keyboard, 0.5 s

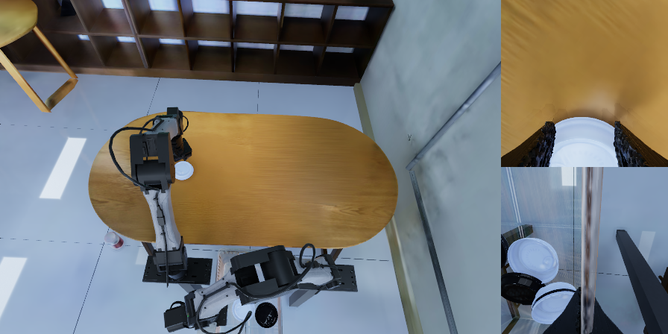R -89 1027 81, 10 100 0, -99 10 3, 3. L -263 933 614, -11 99 7, 83 5 56, 49. Camera 956, 2 84 54, 100 -2 0

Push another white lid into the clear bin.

R> x3 L> d42 f2 s53 k2 l2 x1
